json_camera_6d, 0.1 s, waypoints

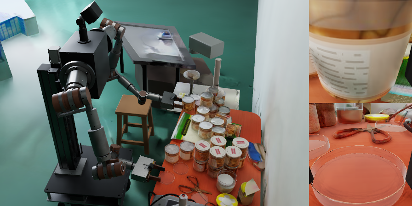R 33 388 1743, 95 22 -21, -30 54 -78, 70. L 192 4 2231, 97 23 -3, -16 56 -81, 70. Camera 1330, 0 -83 -56
{"right": {"position": [0.033, 0.388, 1.743], "rotation": [0.060, -0.810, -0.583, -0.304, 0.542, -0.784], "gripper": 0.070}, "left": {"position": [0.192, 0.004, 2.231], "rotation": [0.172, -0.797, -0.579, -0.158, 0.558, -0.814], "gripper": 0.070}}

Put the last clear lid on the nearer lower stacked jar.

{"right": {"position": [0.034, 0.388, 1.742], "rotation": [0.057, -0.811, -0.583, -0.292, 0.545, -0.786], "gripper": 0.063}, "left": {"position": [0.193, 0.004, 2.232], "rotation": [0.169, -0.798, -0.578, -0.162, 0.556, -0.815], "gripper": 0.058}}
